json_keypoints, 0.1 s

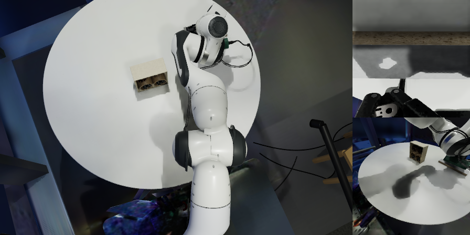R 838 -354 9, 53 -9 -84, 15 99 -1, 82. Camera 203 19 1212, 23 -10 -97, -38 -92 0
{"arm": {"points": [774.1, -343.7, 109.8, 829.9, -405.0, 9.1, 845.4, -303.9, 8.1]}}

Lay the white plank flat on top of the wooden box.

{"arm": {"points": [749.4, -338.4, 111.1, 789.6, -396.1, 1.3, 805.0, -295.4, 1.3]}}
